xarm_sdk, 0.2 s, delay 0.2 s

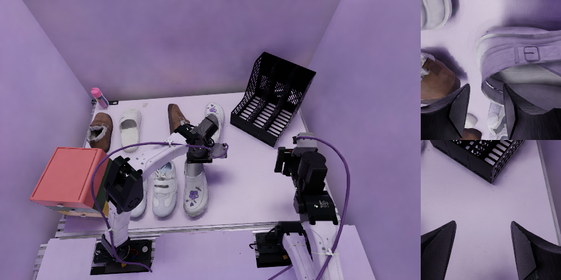R 244 -323 231, 91 -8 -40, -8 -100 2, 66. L 345 21 91, 24 -11 -96, -97 4 -25, 40. Camera -100 -49 924, 53 0 -85, -5 -100 -3
right.set_servo_cartesian([244.2, -322.5, 231.3, 177.4, -66.5, -2.4])
right.set_gripper_position(686)
left.set_servo_cartesian([345.3, 21.0, 90.6, -165.6, -5.4, -93.8])
left.set_gripper_position(416)

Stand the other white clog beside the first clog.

right.set_servo_cartesian([244.1, -322.5, 231.3, 177.4, -66.4, -2.4])
left.set_servo_cartesian([370.5, -18.1, 143.1, -154.0, -15.5, -74.8])
left.set_gripper_position(516)
